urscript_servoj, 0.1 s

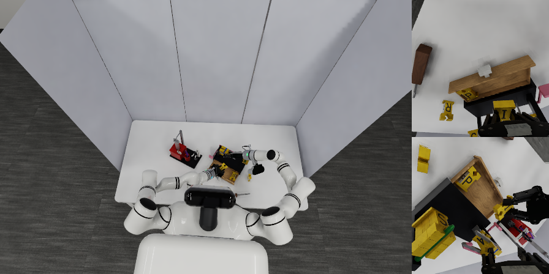R joints 36 87 -122 -62 103 46 158, 444 -101 179, 31 64 -70, -47 75 47, 50. L joints -46 -112 153 78 -3 -39 -232, 380 -62 103, 53 -47 -71, 72 69 8, 24. Camera -151 -2 1458, 48 3 -88, 7 -100 0
servoj([0.6348, 1.5171, -2.1209, -1.0899, 1.7985, 0.8036, 2.7578]) # right
rq_move(49) # right
servoj([-0.8043, -1.9604, 2.6667, 1.3543, -0.0509, -0.6879, -4.0494]) # left
rq_move(156) # left

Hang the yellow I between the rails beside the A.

servoj([0.6353, 1.4988, -2.1608, -1.1294, 1.8333, 0.8049, 3.1730]) # right
rq_move(48) # right
servoj([-0.4644, -1.8974, 2.6422, 1.4047, 0.4836, -0.4033, -4.0925]) # left
rq_move(207) # left
